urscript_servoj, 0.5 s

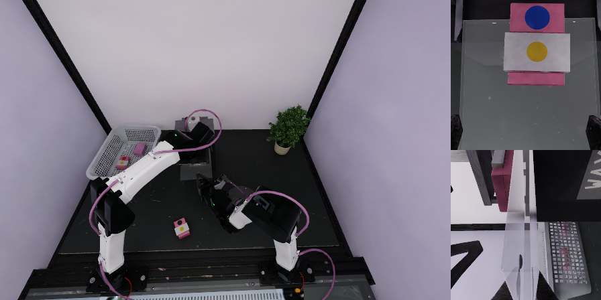R joints 51 110 37 73 21 91, 341 24 149, 87 50 0, 0 0 -100, 8. L joints -42 116 117 -68 -22 -40, 395 42 211, 53 4 -85, 6 -100 -1, 80. Camera -113 -54 847, 65 -4 -76, -4 -100 2
servoj([0.8978, 1.9117, 0.6470, 1.2692, 0.3702, 1.5806]) # right
rq_move(233) # right
servoj([-0.7271, 2.0198, 2.0505, -1.1880, -0.3880, -0.6966]) # left
rq_move(32) # left

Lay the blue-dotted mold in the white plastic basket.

rq_move(255) # right
servoj([-0.7073, 2.1060, 2.0388, -1.1293, -0.3566, -0.6359]) # left
rq_move(31) # left
